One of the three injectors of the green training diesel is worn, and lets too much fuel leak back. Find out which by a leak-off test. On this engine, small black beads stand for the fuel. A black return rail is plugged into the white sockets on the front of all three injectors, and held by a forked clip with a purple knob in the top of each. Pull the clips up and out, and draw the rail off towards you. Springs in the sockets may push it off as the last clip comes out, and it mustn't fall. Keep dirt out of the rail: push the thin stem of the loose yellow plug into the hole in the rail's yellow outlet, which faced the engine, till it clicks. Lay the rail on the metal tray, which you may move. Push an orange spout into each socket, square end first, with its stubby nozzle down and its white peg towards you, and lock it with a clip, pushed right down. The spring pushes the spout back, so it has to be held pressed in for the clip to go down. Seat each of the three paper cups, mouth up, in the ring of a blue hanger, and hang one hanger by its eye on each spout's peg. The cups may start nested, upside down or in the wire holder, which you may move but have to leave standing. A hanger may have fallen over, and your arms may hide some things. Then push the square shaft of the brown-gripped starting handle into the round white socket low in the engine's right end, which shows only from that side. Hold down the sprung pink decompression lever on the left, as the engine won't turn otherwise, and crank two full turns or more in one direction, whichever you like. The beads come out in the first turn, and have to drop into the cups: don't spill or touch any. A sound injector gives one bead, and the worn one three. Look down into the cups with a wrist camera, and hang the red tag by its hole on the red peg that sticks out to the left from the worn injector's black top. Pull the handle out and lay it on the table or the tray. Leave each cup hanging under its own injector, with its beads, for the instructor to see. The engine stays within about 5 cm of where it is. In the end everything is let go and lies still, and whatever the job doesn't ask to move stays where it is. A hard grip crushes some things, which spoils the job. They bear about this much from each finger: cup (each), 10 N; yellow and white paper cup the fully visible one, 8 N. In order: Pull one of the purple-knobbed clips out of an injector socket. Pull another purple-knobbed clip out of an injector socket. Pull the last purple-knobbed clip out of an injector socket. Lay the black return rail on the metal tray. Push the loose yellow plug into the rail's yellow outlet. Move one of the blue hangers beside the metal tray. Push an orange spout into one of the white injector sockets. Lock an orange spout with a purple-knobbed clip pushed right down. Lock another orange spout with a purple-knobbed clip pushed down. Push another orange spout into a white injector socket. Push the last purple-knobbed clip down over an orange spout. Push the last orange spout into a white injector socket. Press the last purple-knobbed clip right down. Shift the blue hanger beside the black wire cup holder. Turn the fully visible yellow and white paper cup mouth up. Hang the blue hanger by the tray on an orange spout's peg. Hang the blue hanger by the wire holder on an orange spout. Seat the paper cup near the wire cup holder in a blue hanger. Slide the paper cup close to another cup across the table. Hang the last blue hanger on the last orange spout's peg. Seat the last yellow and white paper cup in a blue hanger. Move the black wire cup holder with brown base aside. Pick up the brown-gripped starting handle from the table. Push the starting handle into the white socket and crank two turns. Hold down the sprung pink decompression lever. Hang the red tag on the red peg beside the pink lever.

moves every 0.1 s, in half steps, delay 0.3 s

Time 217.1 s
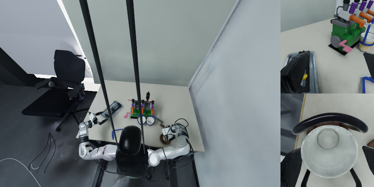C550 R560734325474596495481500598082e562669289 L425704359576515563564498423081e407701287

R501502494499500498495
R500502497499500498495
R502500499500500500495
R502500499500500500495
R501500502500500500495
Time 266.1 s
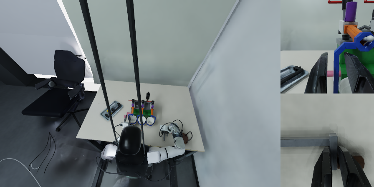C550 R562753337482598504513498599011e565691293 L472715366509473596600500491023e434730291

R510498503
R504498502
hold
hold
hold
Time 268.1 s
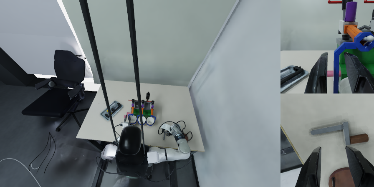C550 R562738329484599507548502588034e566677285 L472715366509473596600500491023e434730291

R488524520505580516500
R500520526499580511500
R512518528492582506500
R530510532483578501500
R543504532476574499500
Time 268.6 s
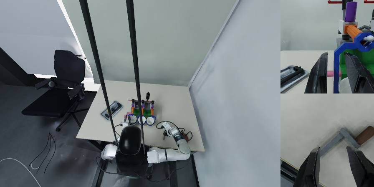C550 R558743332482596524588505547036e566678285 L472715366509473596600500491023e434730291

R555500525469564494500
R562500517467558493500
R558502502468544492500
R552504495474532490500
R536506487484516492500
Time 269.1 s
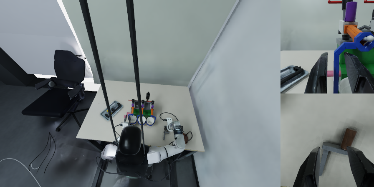C550 R563743341494598519600507496036e564687297 L472715366509473596600500491023e434730291

R520506489491506495500
R511502494
R504498499
hold
hold
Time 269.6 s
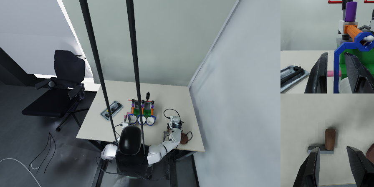C550 R571744342500600507598502478036e559686307 L472715366509473596600500491023e434730291

hold
hold
hold
R496520501500502500500
R492542503
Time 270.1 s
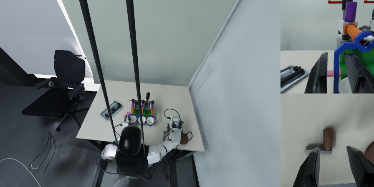C550 R571744341501600506598501478036e559687307 L472715366509473596600500491023e434730291

R489556506
R494554505
R500532503
R501514504
R502504503
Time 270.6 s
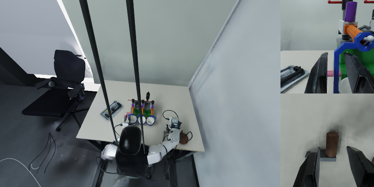C550 R569752341501600505598500478036e558690307 L472715366509473596600500491023e434730291

hold
R501502502501502502464
R502502499500502500464
R502500499500500500478
R500500500500500500484
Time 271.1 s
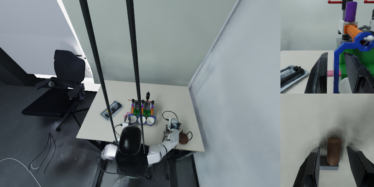C550 R569753342500600506597501478022e558692307 L472715366509473596600500491023e434730291

R500500500498500501484
R500500500500500500484
R500474500
R500446500
R499424498
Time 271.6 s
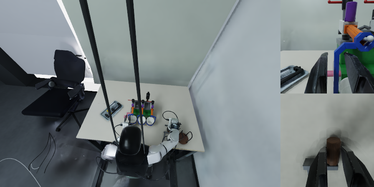C550 R570753342500600506597501477017e558691308 L472715366509473596600500491023e434730291

R494420499
R495450497
R496478495e500478500
R496496498e498486501
hold
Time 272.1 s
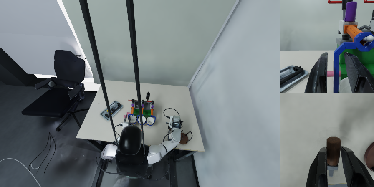C550 R570740342501600507597500477017e559686307 L472715366509473596600500491023e434730291

hold
hold
hold
hold
hold
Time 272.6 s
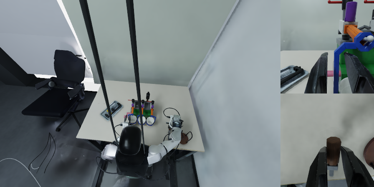C550 R570740342501600506598501478017e559684307 L472715366509473596600500491023e434730291

hold
hold
R514490514515512503490 L498500478
R525480529532524505490 L494500457
R529474546546540512490 L492506445492514506476
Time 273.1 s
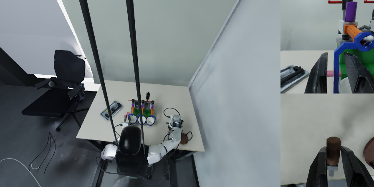C550 R570740342501600506597501477017e559684306 L472715366509473596600500491023e434730290

R521472562552546517490 L491510451483526514476
R508474578550552524490 L492518471468540520489
R505476583546558530490 L491522489457546524500
R493484587537560534490 L491522502451548526500
R487492584529560536490 L491522507449546525500
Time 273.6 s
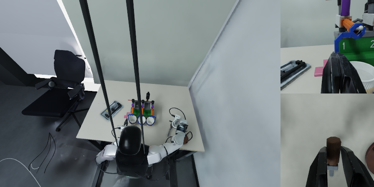C550 R575737350499594533587517454017e561686303 L470718357523484596597508478000e424723285

R482494583523560535490 L488520514447542527500
R488492578520564535490 L488516520448542528500
R476490575520562535490 L484512525447538529500
R475486568520564535490 L478514533445534531500
R469474555520564532490 L474516541445528531500
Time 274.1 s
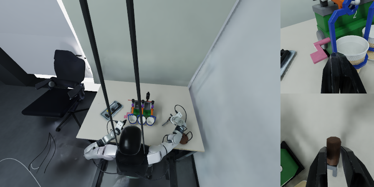C550 R571736368497585552552546428017e557695307 L469723359556527578578514439000e411706292

R469462545522564531490 L469526545445520531500
R473460527520550525490 L470530539453510524500
R481460515516538518490 L470528534464502519500
R492472506511520507490e469524506 L473520524479498512500
R494484505507508502490e476514509 L480506516492496506500
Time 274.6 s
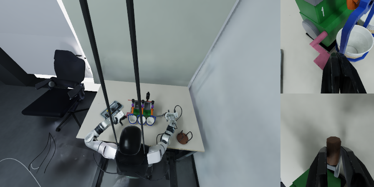C550 R564736379502580560508560420017e549707309 L469724366563559550559506419000e411696306

R501490502 L486498511
R502486503503498495490 L492488512
R494488505503496495490 L493488511504496499500
R494488505503496495490 L493488511503496498500
R495492504 L493488511
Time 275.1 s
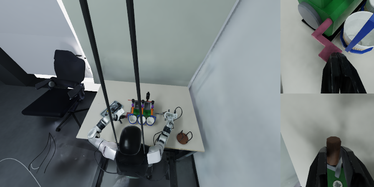C550 R563733380505578563492563423017e544712310 L466729368559570540556499417000e414695313

R496498501 L495490509
L498492504
L500496503
hold
hold
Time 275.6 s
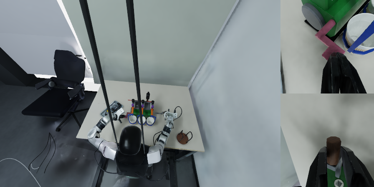C550 R562732380506576564494565424017e544711310 L465728369559569541558499418000e414695312

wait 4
R492498499487502500490 L500518503
R483496498476504499490 L499536506501500502500
R480494501473506498490 L499546506
R485498497473508498490 L498546504
R492502496482506499490e479486525 L497538505
R495502497489504499490e479492519 L494544502
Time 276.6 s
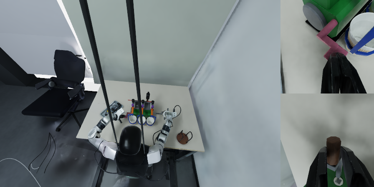C550 R560731380507581558495559419017e543710312 L465730370560568542558500418000e415696313

R500504497 L494534499
R506498498 L495524497
R501496502 L495518497
R498494504 L493516495
R498496504 L493516495
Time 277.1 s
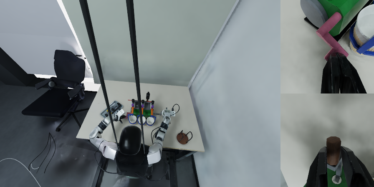C550 R558731379509587549493550413017e540708316 L466735372561567543557500418000e416699313

L493516495
L493516495
L493516495
L493516495
R498498501506500501490 L493516495
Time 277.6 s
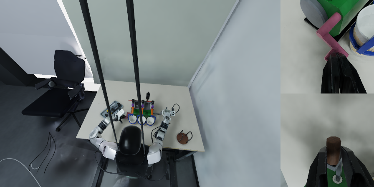C550 R558731380509587549493550413017e539708316 L466735372561567543557501418000e416699313

R496498501513500500490 L493516495
R493498501513500500490 L493516495
R490500500508500501490 L493516495
R487498503 L493516495
R483502501 L493516495
R484502500 L493518495
R486504498 L493516495
R484502500 L493516495
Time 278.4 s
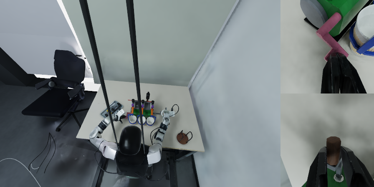C550 R556730380509584554493555417017e538710315 L466735372561567543557501418000e416699313

R484502500 L493518495
R484502500 L493518495
R483500501e481504505 L493516495
R483500501e481504505 L493516495
R487500500 L493516495
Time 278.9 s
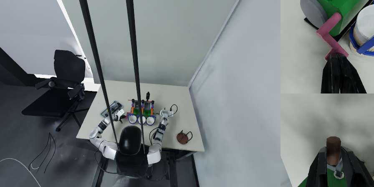C550 R554731380509584554493555417017e536711315 L466735372561567543557501418000e416699313

R490498500 L493518495
R486500501 L493518495
R486500501 L493516495
R483500501 L493516495
R486500501 L493516495
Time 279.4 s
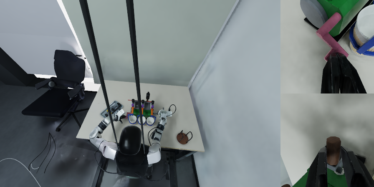C550 R550731380509584554492555417018e533712316 L466735372561567543557501418000e416699313

R490498500 L493518495
R494498499 L493518495
R496498501 L493516495
R496500501 L493516495
R496500501 L493516495
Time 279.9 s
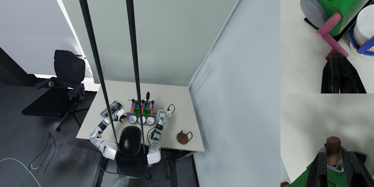C550 R548731381509584554492555417018e532713316 L466735372561567543557501418000e416699313

R496500501 L493516495
L493516495
L493516495
L493516495
L493518495497498505500
R499500496 L493518495
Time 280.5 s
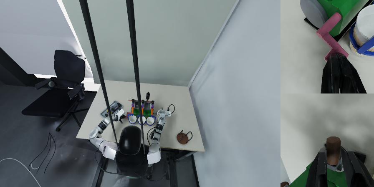C550 R548731380510584554492555417018e532713315 L466735372561567543557501418000e416699313

R498498488503498500490 L493518495497498505500
R497504477506496501490 L493518495497498505500
R498508468507494499490 L493518495497498505500
R497518467509492498490 L493518495497498505500
R497526467510492497490 L493518495497498505500
R497536474510494500490 L493518495497498505500
R497542480507494499490 L493518495497498505500
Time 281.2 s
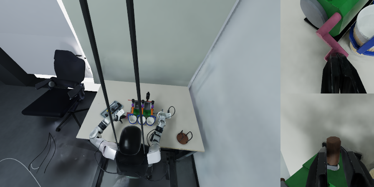C550 R548732377509581557493558419018e531717312 L466735372561567543557501418000e416699313

R498548491 L493518495497498505500
R499552498 L493516495497498505500
R500554510 L493518495495498504500
R501550520 L493518495495498504500
R500540533 L493518495495498504500
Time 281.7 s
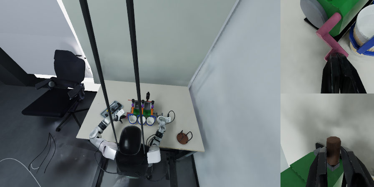C550 R548739373507577564495564423017e530723305 L466735372561567543557501418000e416699313

R501530540 L493516495497498505500
R502518544 L493516495497498505500
R502508547 L493518495497498505500
R502494547 L493518495497498505500
R502484544 L493518495495498504500
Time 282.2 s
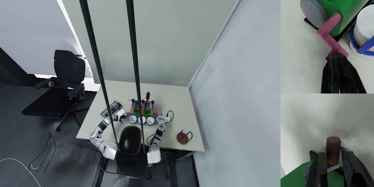C550 R548747379507578562495563422017e531721307 L466735372561567543557501418000e416699313

R500474536 L493518495495498504500
R499466531 L493518495497498505500
R499458521 L493516495497498505500
R497452512 L493516495497498505500
R498454497 L493518495495498504500
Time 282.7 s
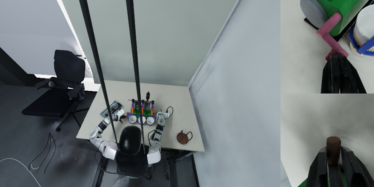C550 R549744388508578562495562422017e533713315 L466735372561567543557501418000e416699313

R496450488 L493518495495498504500
R496456475 L493518495497498505500
R495464468 L493516495497498505500
R496474460 L493516495497498505500
R495480455 L493518495495498504500
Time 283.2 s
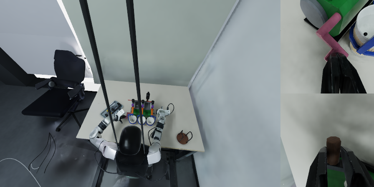C550 R549735389508578563496563422017e533711317 L466735372561567543557501418000e416699313

R494492454 L493518495495498504500
R496502453 L493518495495498504500
R495514455 L493516495497498505500
R495522458 L493516495497498505500
R495530468 L493518495497498505500
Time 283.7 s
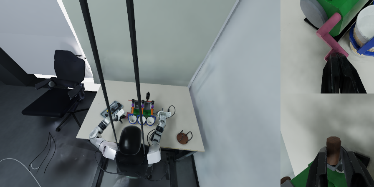C550 R548731380507578563495563422017e532717312 L466735372561567543557501418000e416699313

R497536474 L493518495495498504500
R499544486 L492518496497498505500
R498554491e488512484 L493518495497498505500
R501558504 L493518495495498504500
R501558514 L493518495495498504500
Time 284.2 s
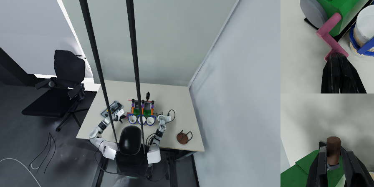C550 R548736374508576564495565424017e530722306 L466735372561567543557501418000e416699313

R501544527 L493518495495498504500
R502536534 L493516495495498504500
R499524541 L493518495497498505500
R500514546 L493516495497498505500
R502500547 L493516495497498505500
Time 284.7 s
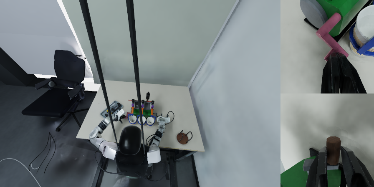C550 R548746376507578563495563423017e529722306 L466735372561567543557501418000e416699313

R500492546 L493518495495496504500
R501478540 L493518495495496504500
R499470537 L493518495495496504500
R498462527 L493518495495498504500
R498454520 L493518495495498504500
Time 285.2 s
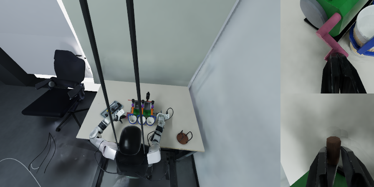C550 R549746386508578562496562422017e532715313 L466735372561567543557501418000e416699313

R498454504 L493518495495498504500
R496454495 L493518495495498504500
R496454482 L493518495497498505500
R496458472 L493518495497498505500
R494468464 L493516495497498505500
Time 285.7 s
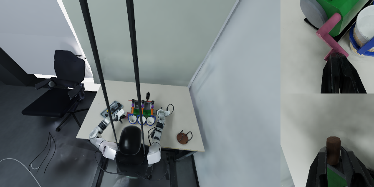C550 R549738390508578563496563422017e533711317 L466735372561567543557501418000e416699313

R495476458 L493518495497496505500
R495486455 L493518495497498505500
R495494458 L493518495495498504500
R495498468 L491518495494498505500
R496502475 L492518493495498504500
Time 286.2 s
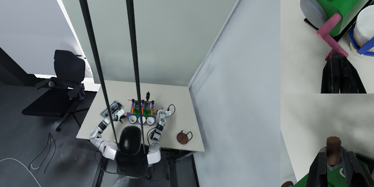C550 R548731382507578563495563423017e531715315 L466735372561567543557501418000e416699313

R498504481 L492518493495498504500
R498506484 L493516495495498504500
R498506484 L493516495494496505500
R498508484 L493518495494498505500
R498504488 L493516495495498504500
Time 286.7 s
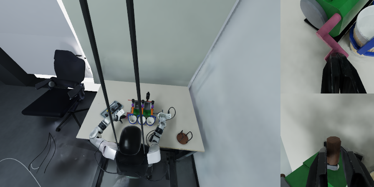C550 R548732377507578562495563422017e530718311 L466735372561566543557501418000e416699313

R499500496 L493516495495498504500
R500496503 L493516495495498504500
L493516495495498504500
L493516495495498504500
L493516495495498504500
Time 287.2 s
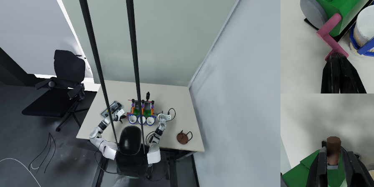C550 R548732376507577563495564423017e529720310 L466735372561567543557501418000e416699313

L493516495495498504500
L493516495495498504500
L493516495495498504500
L493516495495498504500
L493516495495498504500
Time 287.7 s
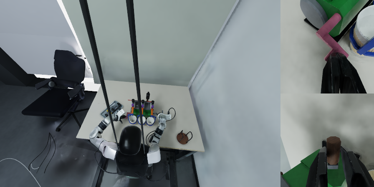C550 R548732376507577563496563423017e530719310 L466735372561567543557501418000e416699313

L493516495495498504500
R518502496 L494506492495498504500
R535502495 L493494491495498504500
R549502494 L491482489495498504500
R562500492 L494470492
R575498489499510496490 L495460494
R589496483499514493490 L505446496
R583494483499518493490 L505460496
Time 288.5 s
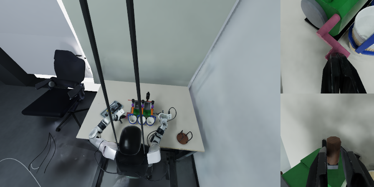C550 R548733377500577563500563423017e533718310 L464734371558570542558501419000e415697313

R538500490499508498490 L505482496
R499508498 L505492496
R504502499 L503492498
R506500498 L504492499
R507498499 L504492499
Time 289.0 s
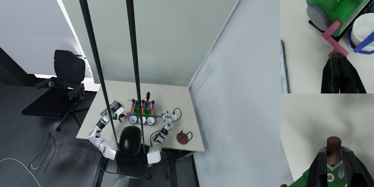C550 R559733375507578562497562422017e538716310 L464728371558570542558501419000e415694313

R506498498 L504494499
R504498499 L503496498
hold
hold
hold
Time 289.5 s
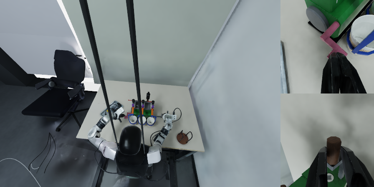C550 R560733375506578562497562422017e538716310 L465727371559569542558501418000e415694313

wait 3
R507494487509486498490 L507466499505510496500
R513490474518472496490 L513430497510520490500
R523488461515458496490 L532398495516526495500
R526488456509452498490 L546388494518526501500
R521512440487476500490e521492491 L559392484514520514500
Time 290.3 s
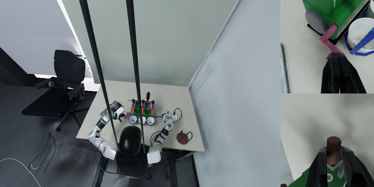C550 R562732372504576565502565424017e540716308 L466721370563566540553501415000e416691315

R508538427472502500490e481518495 L563408476506512523500
R505546435473518501490 L559428461493502533500
R516538446479520499490 L552442453485494535500
R510542484488514502490 L540464448474490538500
R501544514494506502490 L529480449467486539500
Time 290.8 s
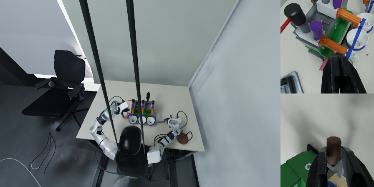C550 R565734362495579561515560422017e545716304 L479695368566564539538516409000e421680321

R497544535 L521496450462484543500
R494540543e497484525 L521510450456484545500
R496536549e501478527 L518526458455482543500
R495540545 L511528469458478544500
R494552538 L502524480469480532500
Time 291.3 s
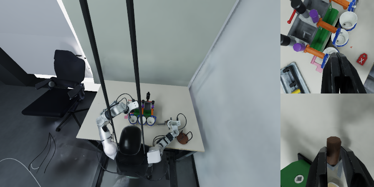C550 R567742362500583556508556418017e543718304 L490683355544584531535515408000e439658324

R495558532493500501490 L493514501483482524500
R494552512490500500490 L489506509490486510500
R496532501493500501490 L491504515498490507500e517492489
R498506501 L491502517502492503500
L494502512501494502500
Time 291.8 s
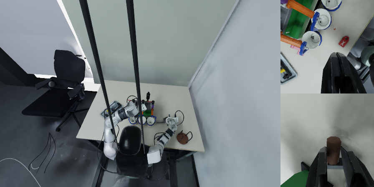C550 R566749371500583556508556418017e545713309 L494687346520597510539501408000e456647317

R497502500500500500516 L494502512502494503500
R497502500500500500516 L494500512504494502500
R498502501500500500513 L493498511504496502500
L495498507
R499504498 L497498505
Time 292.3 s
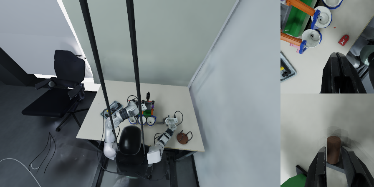C550 R566751372500583555508555417025e545712309 L494687346518598509541501409000e457646316

R498504497
R498504497
R499502498
R499502498
hold
